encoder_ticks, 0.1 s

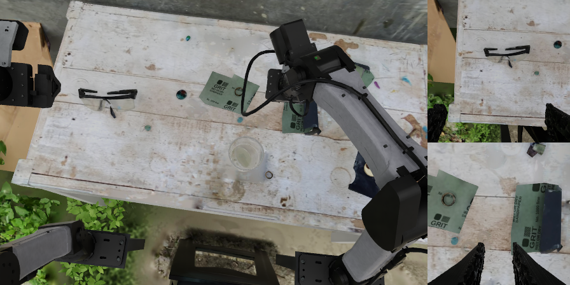R joints 27 111 96 -57 9 25, 403 -133 129, 33 -1 -94, 0 -100 1, 29. L joints 12 78 99 -84 6 10, 275 355 302, 45 0 -89, 1 -100 0, 94. Camera 41 9 806, 30 2 -95, 10 -99 1
2359,3310,3138,1399,2153,2333,29,2189,2933,3169,1088,2111,2160,94

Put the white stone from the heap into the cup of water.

2309,3434,3289,1404,2301,2543,29,2189,2933,3169,1088,2111,2160,94
